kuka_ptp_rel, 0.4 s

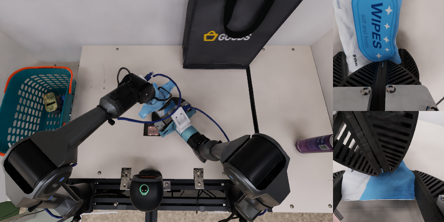R joints 41 113 -26 4 -60 -1, 328 -14 30, 73 56 -39, 61 -79 0, 84. L joints -40 110 -82 -9 50 -76, 328 -17 72, 16 -28 -95, 64 -70 31, 0. Camera 114 -28 702, 28 1 -96, 1 -100 -1

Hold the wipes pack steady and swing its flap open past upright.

R: GRIP(71.4)
L: PTP_REL {A1 0.83, A2 -1.95, A3 -1.21, A4 1.16, A5 1.71, A6 -0.14}
